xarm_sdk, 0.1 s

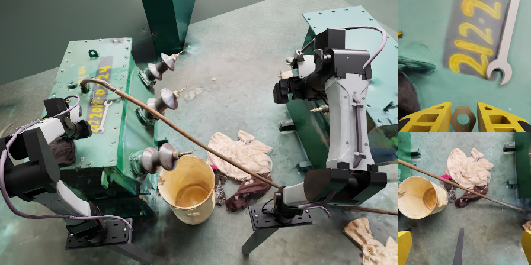R 270 -352 309, 47 -1 -88, 0 -100 1, 94. L 385 408 65, 52 6 -85, 15 -99 2, 21. Camera -193 -22 836, 56 -4 -83, -9 -100 -2
right.set_servo_cartesian([269.6, -351.6, 308.6, 179.3, -28.3, 0.1])
right.set_gripper_position(850)
left.set_servo_cartesian([385.1, 407.9, 65.0, 179.0, -31.6, 9.0])
left.set_gripper_position(190)

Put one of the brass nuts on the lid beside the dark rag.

right.set_servo_cartesian([269.6, -351.6, 308.7, 179.3, -28.3, 0.1])
left.set_servo_cartesian([369.0, 395.1, 39.6, 179.9, -34.0, 9.5])
left.set_gripper_position(0)
